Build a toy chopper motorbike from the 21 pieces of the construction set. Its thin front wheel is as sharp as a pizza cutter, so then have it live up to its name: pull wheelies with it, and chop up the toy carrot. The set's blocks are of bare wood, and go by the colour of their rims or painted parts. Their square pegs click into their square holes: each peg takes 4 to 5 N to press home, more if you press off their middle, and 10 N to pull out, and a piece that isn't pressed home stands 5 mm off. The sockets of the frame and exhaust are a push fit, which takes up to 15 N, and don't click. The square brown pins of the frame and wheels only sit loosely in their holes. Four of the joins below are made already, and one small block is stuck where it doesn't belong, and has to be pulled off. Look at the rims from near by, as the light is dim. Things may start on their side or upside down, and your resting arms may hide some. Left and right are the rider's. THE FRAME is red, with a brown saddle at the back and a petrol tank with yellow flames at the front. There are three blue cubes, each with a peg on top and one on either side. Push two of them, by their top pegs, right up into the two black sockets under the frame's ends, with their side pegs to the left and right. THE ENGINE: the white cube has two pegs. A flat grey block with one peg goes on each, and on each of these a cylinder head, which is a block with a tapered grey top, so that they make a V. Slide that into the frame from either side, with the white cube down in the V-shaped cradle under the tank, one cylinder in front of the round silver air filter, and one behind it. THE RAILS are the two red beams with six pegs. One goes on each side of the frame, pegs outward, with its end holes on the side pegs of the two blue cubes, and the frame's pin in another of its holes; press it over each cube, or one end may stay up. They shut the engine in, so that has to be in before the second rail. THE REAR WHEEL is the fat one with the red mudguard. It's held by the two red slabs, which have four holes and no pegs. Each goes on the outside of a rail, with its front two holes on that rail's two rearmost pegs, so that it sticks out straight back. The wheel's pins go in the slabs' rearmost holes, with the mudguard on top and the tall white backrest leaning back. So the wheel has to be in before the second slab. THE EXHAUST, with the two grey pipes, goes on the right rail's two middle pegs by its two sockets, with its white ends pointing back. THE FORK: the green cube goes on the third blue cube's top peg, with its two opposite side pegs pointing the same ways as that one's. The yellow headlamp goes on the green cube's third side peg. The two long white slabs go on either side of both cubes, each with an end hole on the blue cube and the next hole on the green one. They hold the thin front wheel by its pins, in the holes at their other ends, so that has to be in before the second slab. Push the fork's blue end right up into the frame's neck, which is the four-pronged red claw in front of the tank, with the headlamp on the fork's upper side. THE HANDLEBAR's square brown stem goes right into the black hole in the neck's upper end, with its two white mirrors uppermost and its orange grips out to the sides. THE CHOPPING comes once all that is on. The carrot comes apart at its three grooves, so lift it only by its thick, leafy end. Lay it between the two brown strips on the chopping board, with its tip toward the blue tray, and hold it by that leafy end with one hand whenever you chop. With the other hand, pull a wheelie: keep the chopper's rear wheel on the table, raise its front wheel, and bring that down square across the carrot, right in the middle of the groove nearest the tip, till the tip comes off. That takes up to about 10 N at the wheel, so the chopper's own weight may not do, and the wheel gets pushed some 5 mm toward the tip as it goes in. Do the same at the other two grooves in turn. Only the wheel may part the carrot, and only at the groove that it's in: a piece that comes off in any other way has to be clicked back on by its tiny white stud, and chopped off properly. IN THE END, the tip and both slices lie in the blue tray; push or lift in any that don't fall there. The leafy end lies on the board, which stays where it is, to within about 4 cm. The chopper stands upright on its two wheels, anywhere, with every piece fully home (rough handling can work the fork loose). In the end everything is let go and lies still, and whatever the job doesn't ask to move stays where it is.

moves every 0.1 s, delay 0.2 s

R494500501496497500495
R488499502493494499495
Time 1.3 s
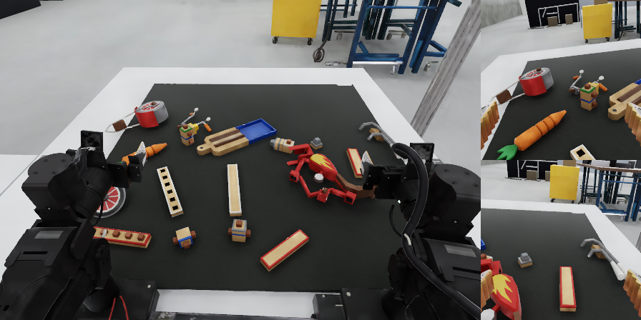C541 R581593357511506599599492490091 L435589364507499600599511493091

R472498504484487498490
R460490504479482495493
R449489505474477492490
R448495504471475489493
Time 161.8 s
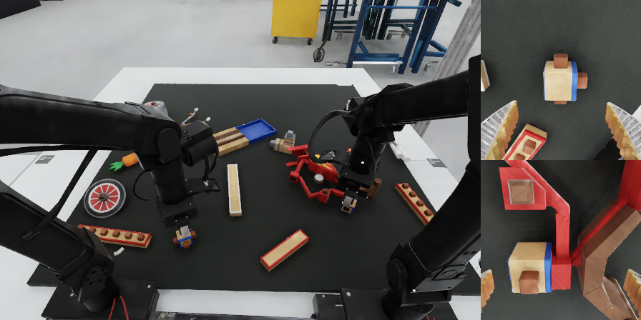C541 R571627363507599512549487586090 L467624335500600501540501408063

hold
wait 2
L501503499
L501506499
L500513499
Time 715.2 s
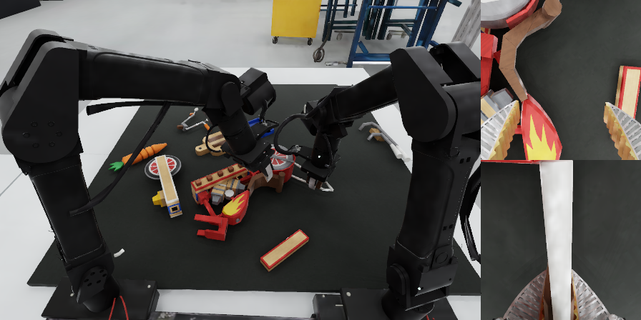C541 R552637377500600506562495578013 L513610353533594507564483425060

R499498504 L500543431495503525500
R499498504 L497546434497502526500
R499499504 L492537451498500522500
R499499504 L490526467500499518500
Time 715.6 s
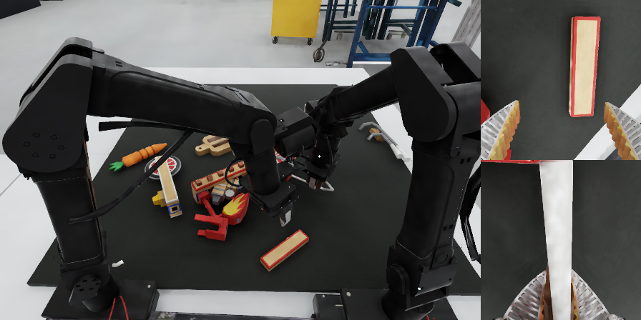C541 R552637377501600507562494578013 L519620329517599500558490419060

R499499503 L490514486501497512500
R499499503 L490509495501497509500
R499499503 L491506499501498508500
R499499503 L491505498500499507500
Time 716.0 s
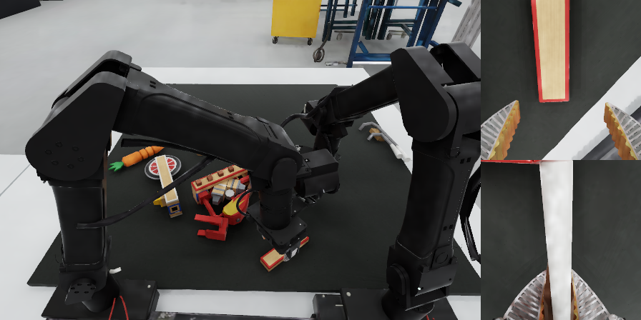C541 R552637377501600507562494578013 L518625321508600500559495419060

R498499503 L492505498500500507500
R498499503 L492505498500500507500
R498499503 L492505498500500507500
R498499503 L492505498500500507500
R498499503 L492505498500500507500
R498499503 L492505498500500507500
R498499503 L493505497500500506500
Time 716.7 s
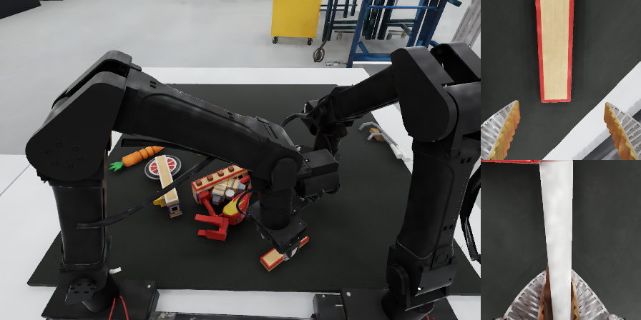C541 R552637377501600507562494578013 L518625322507600501560496420060

R498499503 L494504498500500505500
R498499503 L496502499
R498499503 L498501500
R499499502
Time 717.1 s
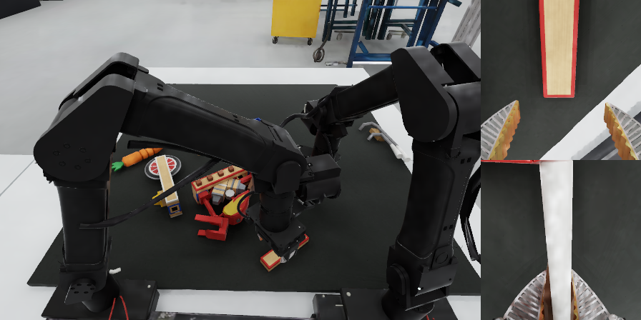C541 R552637377501600507562494578013 L517626321502600501560499420060

R499499502
hold
hold
hold
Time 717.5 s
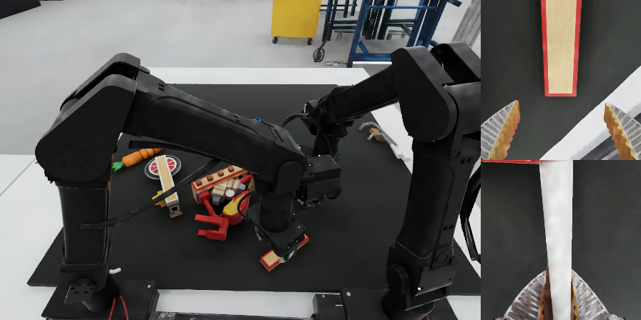C541 R552637377501600507562494578013 L516626321502600501560500420060

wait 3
R499500501
R499500501
hold
hold
R498500501
hold
R498500501
L499508499
L498516499
L497525499
L496530499
L497529499
L501521500
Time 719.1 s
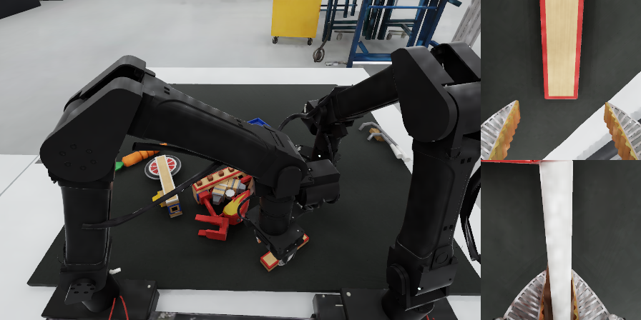C541 R553637377501600507562494578013 L515631321499600500560501420060

L503517500
L502516500
L500517500
L499517500
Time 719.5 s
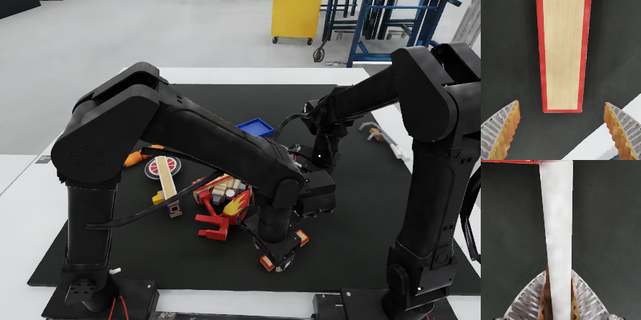C541 R553637377501600507562494578013 L516635321500600500560500420060

L499516500
L499516500
L498515500
L498512500
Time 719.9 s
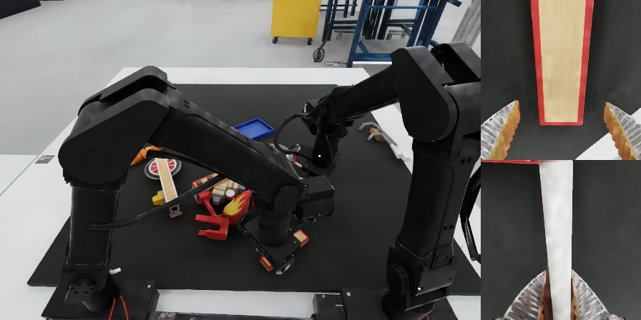C541 R553637377501600507562494578013 L516638321500600500560500420060

L498509500
L498508500
L497507500
L497507500
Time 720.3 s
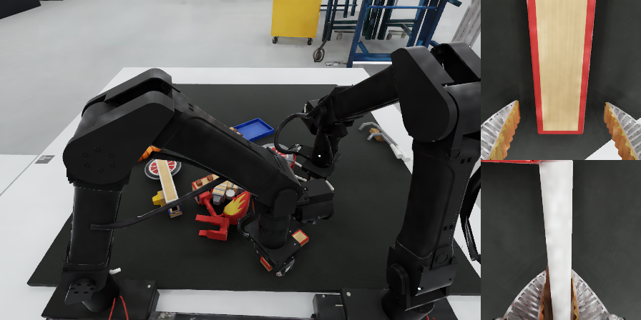C541 R553637377501600507562494578013 L516640321501600501560500420060

L496507499
L496507499
L496507499
L496507499
L496507500
L498505500
L500503500
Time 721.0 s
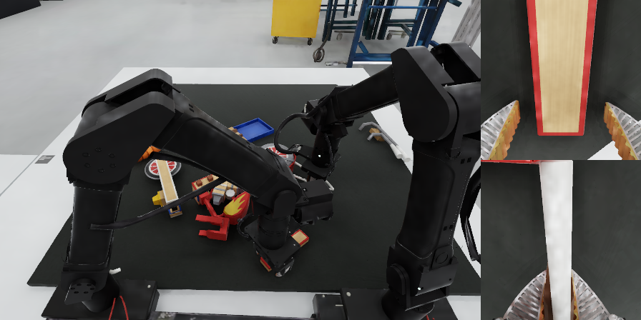C541 R553637377501600507562494578013 L515641320500600500560500420060

L501502501
L500502500
L499502500
L499502500
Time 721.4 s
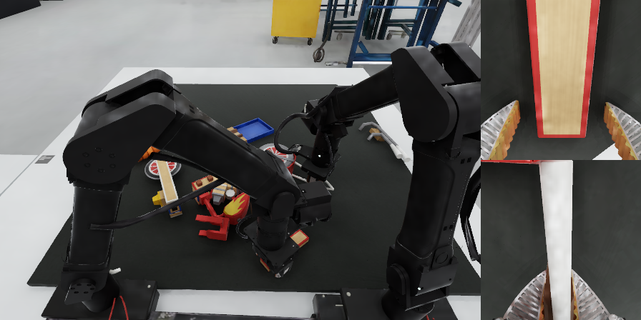C541 R553637377501600507562494578013 L515641320501600501560500420060

L499502500
L499502500
L499502500
hold
L499502500
L499502500
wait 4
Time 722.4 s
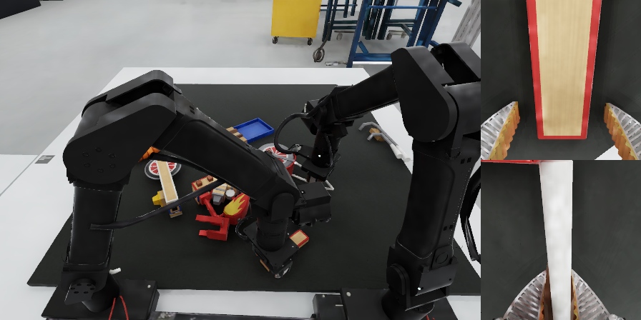C541 R552637377501600508562494578013 L515642320501600501560500420060

L500500500500500500460
L500500500500500500460
L500500500500500500460
L500500500500500500471
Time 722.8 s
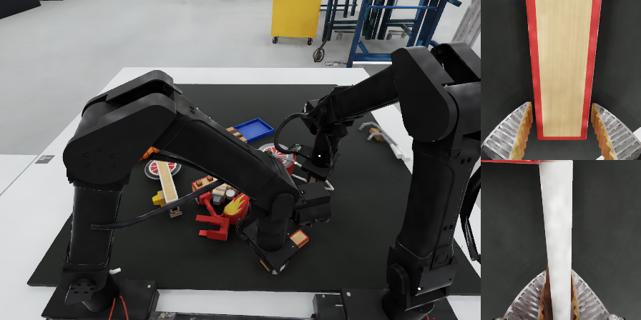C541 R552637377501600508562494578013 L515642320501600501560500420036

L500500500500500500471
L500500500500500500471
L500496500
L500492500
L500478501
L500464501
L498444506500499500490
L499426511500497498490
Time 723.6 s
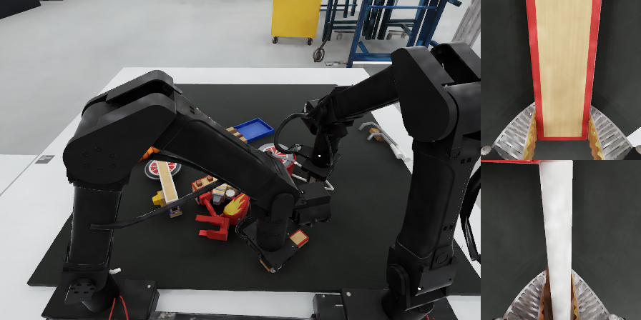C541 R552637377501600508562494578013 L515641320500600500560500420031

L494415523500493498490
L486414533500490499490
L476420543499487502490
L470425546499486503490
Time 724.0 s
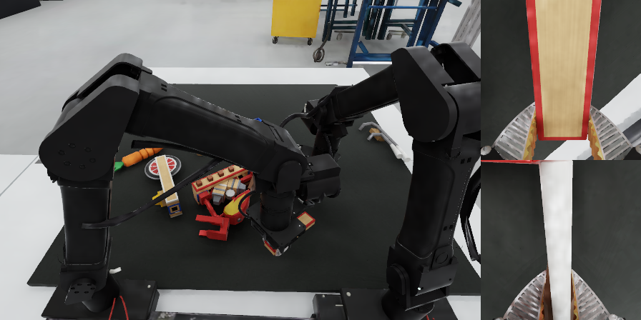C541 R552637377501600508562494578013 L517621326504600501564499423031

L467432550499490503490
L465438552500494503490
L464453557500503505490
L464467561500511506490
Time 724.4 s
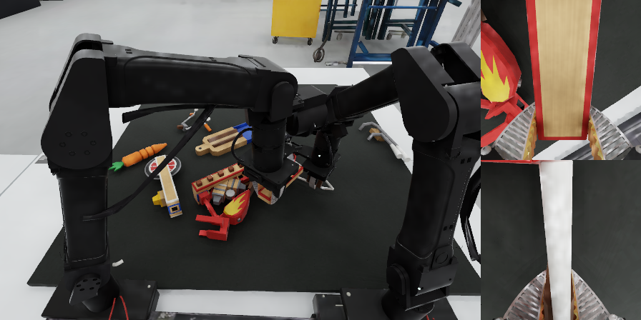C541 R552637377501600508562494578013 L513601344505600503575499434031

L466491563500518509490
L467505564500522509490
L471518561501524508490
L475526560501524506490
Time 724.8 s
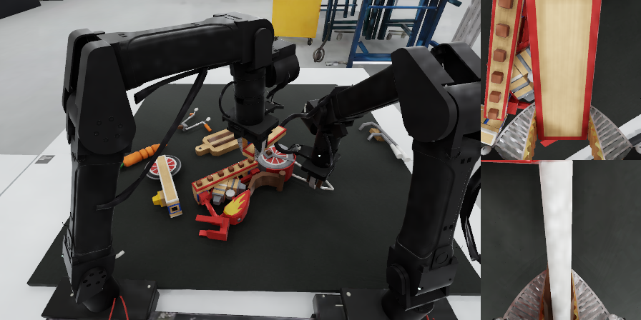C541 R552637377501600508562494578013 L504597366501600505571503430031

L481531552502520504490
L490532549504517501490
L497526536504512499490
L500521524504509498490
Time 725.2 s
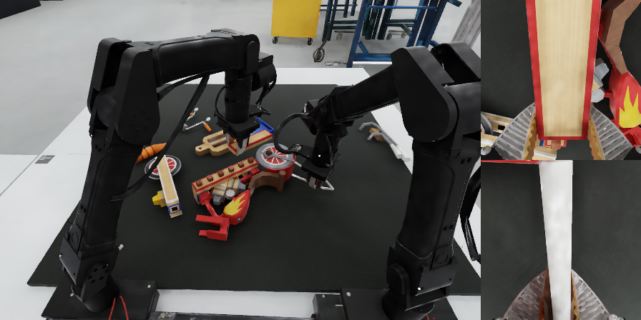C541 R552637377501600508562494578013 L496608382493600503558507419031

L500515514503506498490
L499510509502504498490
L499504509502502498490
L498500508
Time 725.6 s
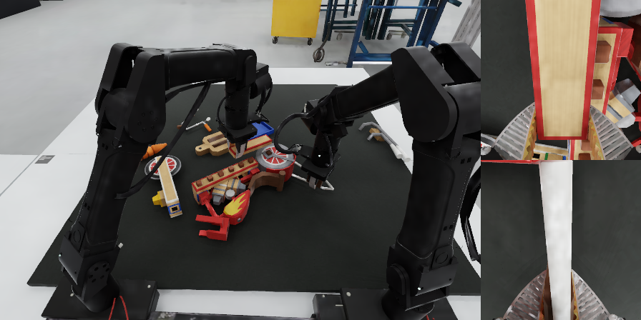C541 R552637377501600508562494578013 L497615386494600505553508415031

L497499507
L496499505
L496499505
L495498504
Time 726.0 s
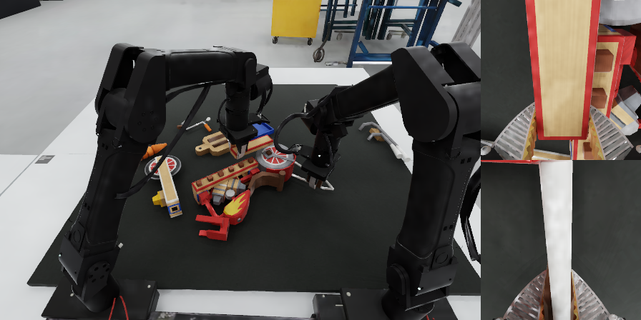C541 R552637377501600508562494578013 L497615387495600507552508415031

L496498505
L495498505
L496498505
L496498505
L496498505
L496498504
L496498504
L496498504
L498498503
L498498503
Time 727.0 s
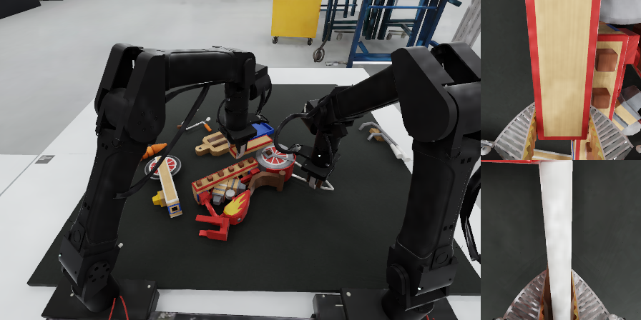C541 R552637377501600508562494578013 L497616387495600507552508415031

L498498503
L498498503
L498498503
L498498502
L499498502
L501498501
L501498500
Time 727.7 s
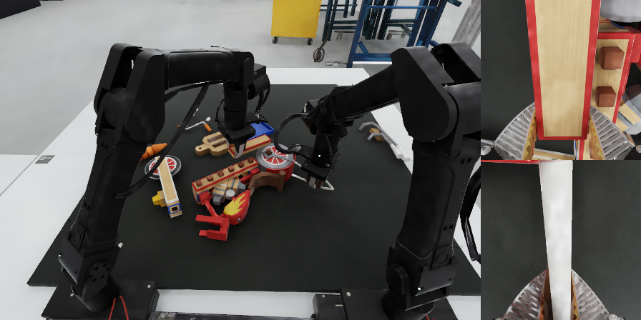C541 R552637377501600508562494578013 L496616388495600507552508415031

L501498500
L501498500
L501498500
L501498500
L501498500
L501498500
L501498500
L501498500
L502499497
L504501495501500499490
L504502492502500498490
L505501490502500497490
L507496491504499496490
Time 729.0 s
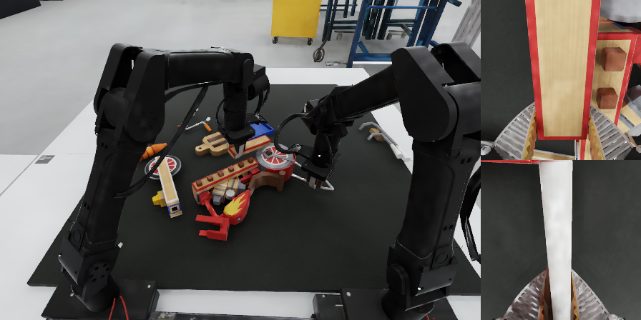C541 R552637377501600508562494578013 L496618388495600506552508415031

L510489492505499495490
L511489490504500495490
L511489490504500496490
L511488491503501496490
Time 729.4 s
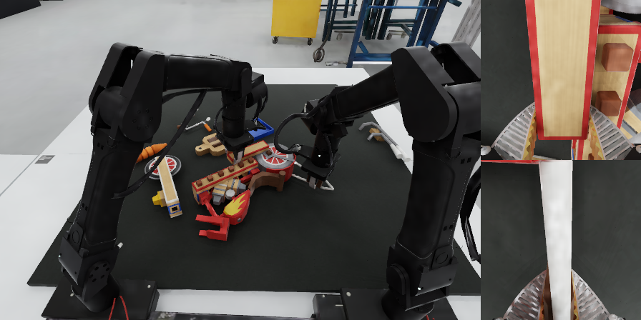C541 R553637377501600508562494578013 L495620386495600507553508416031

L510488492502501497490
L510488492502502497490
L510488492502502497490
L510488492502502497490
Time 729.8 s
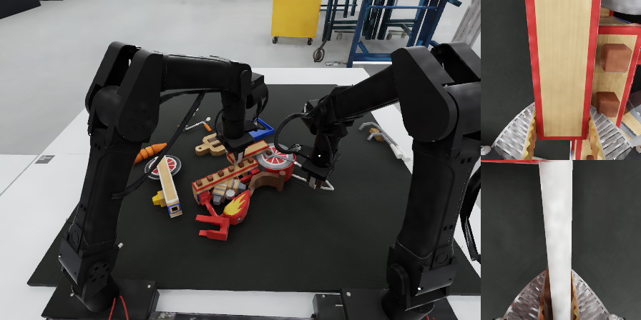C541 R553637377501600508562494578013 L495620386496599509554510416031

L509488492502501497490
L509488492502501497490
L509488493501502497490
L506491494
L505493495
L505493495
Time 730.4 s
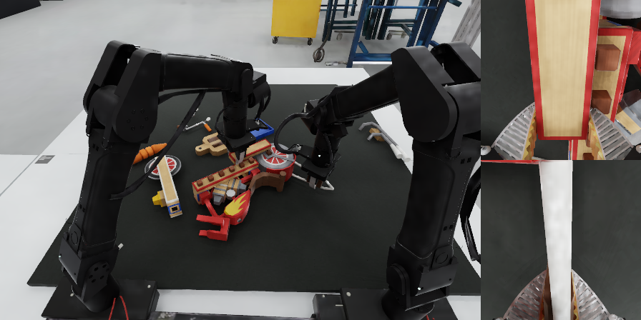C541 R553637377501600508562494578013 L496619385496599511553511416031

L505493495
L505493495
L505493495
L504493495
L503495496
L501497497
L499499498
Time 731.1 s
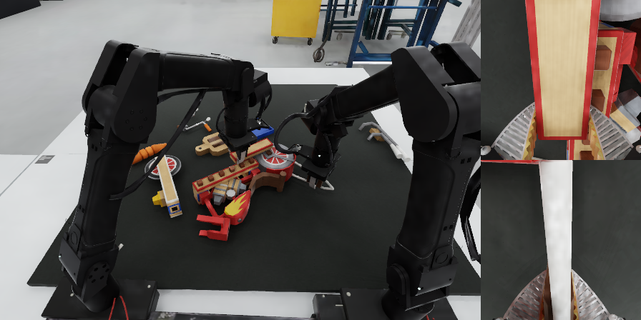C541 R553637377501600508562494578013 L497618385498599511552511415031

L498499499
L498499499
L498499499
L498499499
L498499499
L498499499
L498499499
L498499500
L498500499
L498500499
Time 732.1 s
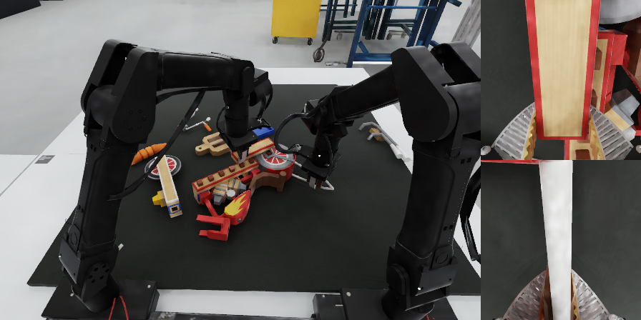C541 R553637377501600508562494578013 L498617384499599511552510415031

L498500500
L497500500
L498500500
L498500500
L498500500
L500501498
L501501496
L503501494
L505501491
L505502491500499502490
L505502491
L504503492
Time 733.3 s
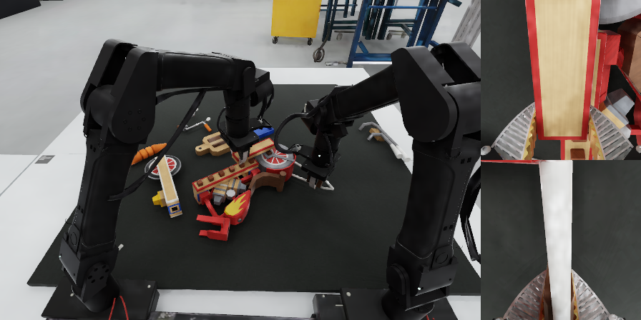C541 R553637377501600508562494578013 L499617383499599511552510415031

L501503495
L499503497
L498502499
L497502499
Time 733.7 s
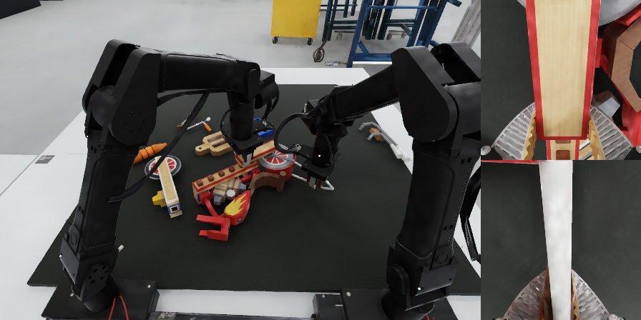C541 R553637377501600508562494578013 L501617381499599511552510415031

L497502499
L497502499
L497502499
L497502499
L498502499
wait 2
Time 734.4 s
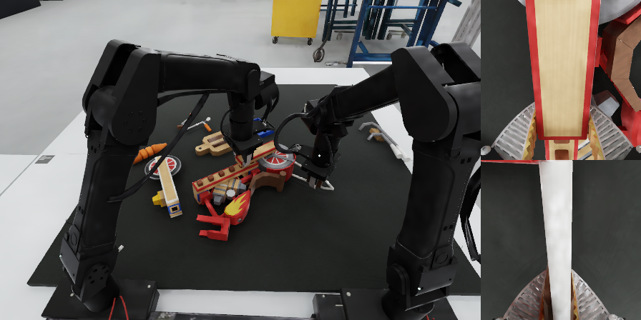C541 R553637377501600508562494578013 L501618380499599510553509416031

hold
L498501501
L498501501
hold
L498501501
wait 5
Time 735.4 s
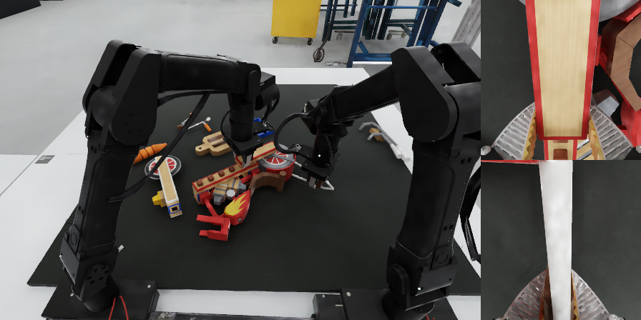C541 R553637377501600508562494578013 L501618380498599510553510416031

hold
L499500500
L498499501
L498499501
L499498501
L499498501
L499499501
L499498501
L499498501
L499498501
L499498501
L499498501
L499498501
L499498501
L499499501
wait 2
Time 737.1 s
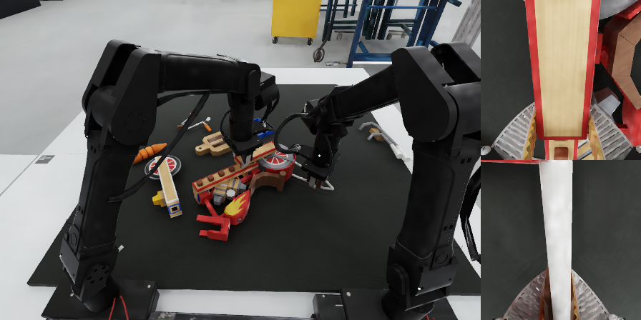C541 R553637378501600508562494578013 L500617380497599511553510416031

hold
hold
L500500501
L499500502
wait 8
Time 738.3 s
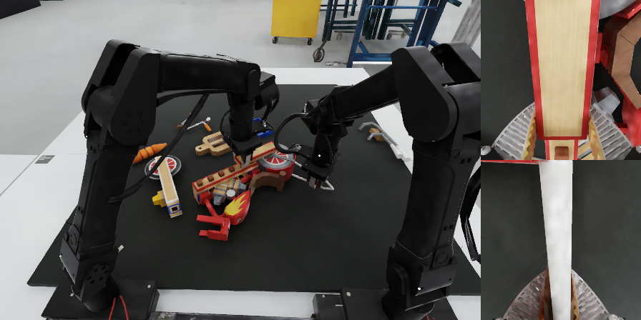C541 R553637378501600508562494578013 L500617380497599511552510415031

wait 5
L501503500
L500506500499500501490
L500508500
L500510500498500502490
L500513500497500502490
L500515499497500503490
L499517499497500503490
L499520499496500504490
L498522497495500504490
L497523496495500505490
L497521496495500504490
L496523494494500505490
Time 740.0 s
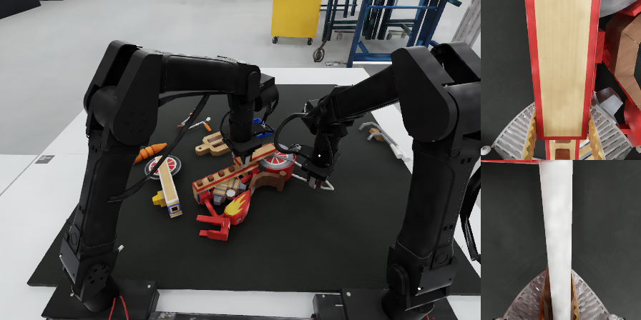C541 R552637378501600508562494578013 L500619380497599510552510415031

L495525492493500506490
L494526491493500506490
L493527490492500506490
L492529488491500507490
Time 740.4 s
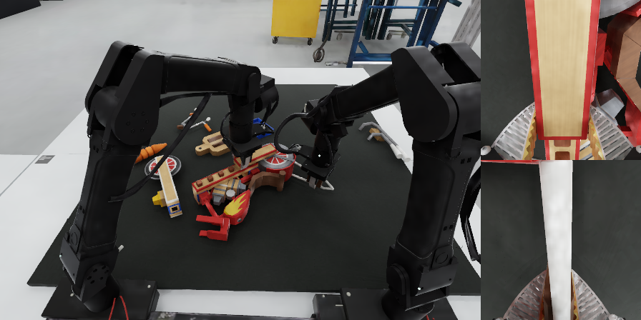C541 R552637378501600508562494578013 L500619380496599509552510415031

L492531487491500507490
L491533486490500508490
L489535484489500508490
L489537483488500509490
L488539482488500509490
L486541480487500510490
L486542479486500510490
L484544478485500511490
L483547476484500512490
L482548475484500512490
L481550474483500513490
L479551472483500514490
L479552471482500514490
L477553470481500514490
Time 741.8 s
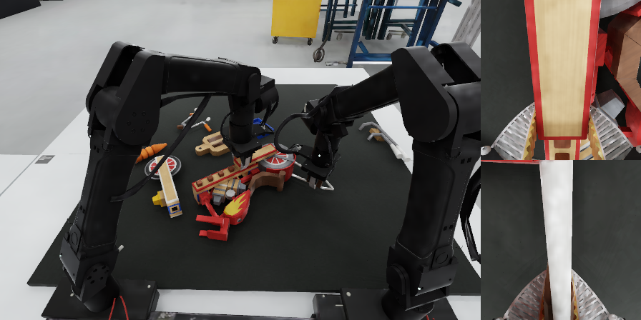C541 R553637377501600507562494578013 L500620380496600509552510415031

L476555468481500515490
L476556467480500515490
L500500500500500500490
L500500500
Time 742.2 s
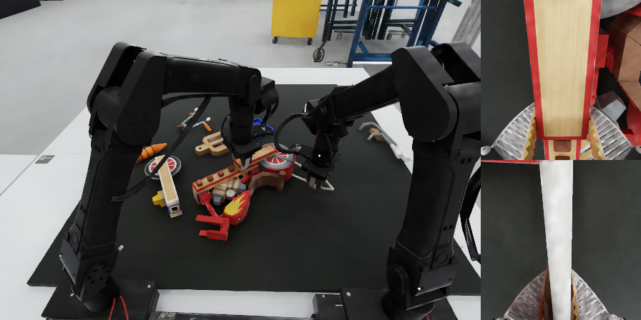C541 R552637377500600507563494578013 L500621381495600509552510415031

hold
L500502498
R500500500500500500524 L500502498
R500500500500500500524 L500502498
R500500500500500500519 L500501498
